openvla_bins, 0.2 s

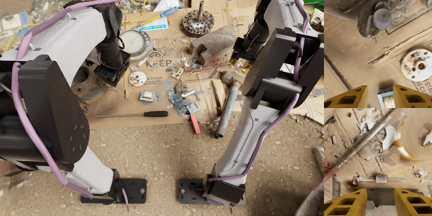R 298 -169 628, 2 39 92, 91 38 -18, 30. L -150 -101 555, -8 35 93, 43 -83 35, 26. Camera 573, -2 -39 -92

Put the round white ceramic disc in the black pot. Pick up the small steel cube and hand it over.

128 128 128 128 128 128 78 140 117 138 129 131 135 69
